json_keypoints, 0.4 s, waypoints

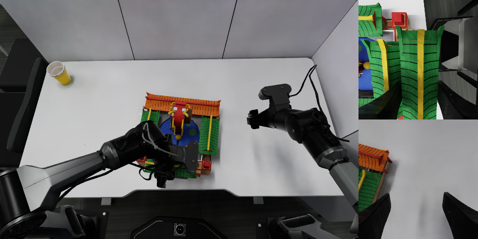R 322 -248 203, 52 9 -85, 17 -98 1, 72. L 165 34 169, -3 -14 -99, -99 11 2, 48. Camera 2 -5 852, 42 2 -91, 1 -100 -2
{"right": {"points": [259.9, -258.0, 305.0, 314.3, -202.5, 202.8, 330.2, -292.6, 203.3]}, "left": {"points": [169.0, 51.2, 287.6, 131.3, 38.3, 169.5, 198.8, 30.6, 168.3]}}

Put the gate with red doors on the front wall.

{"right": {"points": [260.0, -258.0, 305.0, 314.3, -202.2, 202.7, 330.2, -292.9, 203.1]}, "left": {"points": [168.8, 50.3, 269.5, 150.5, 38.1, 150.9, 175.0, 35.1, 150.0]}}
